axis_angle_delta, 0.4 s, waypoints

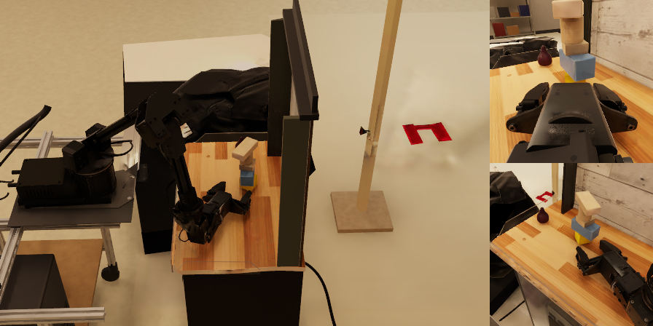R 295 -20 23, 49 86 -15, 87 -50 -4, 51. Camera 248 -1024 966, 5 76 -65, 100 -7 0

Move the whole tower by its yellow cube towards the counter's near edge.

position: 2.8 2.6 -1.2; rotation: 0.50 -0.79 -0.35 4.1
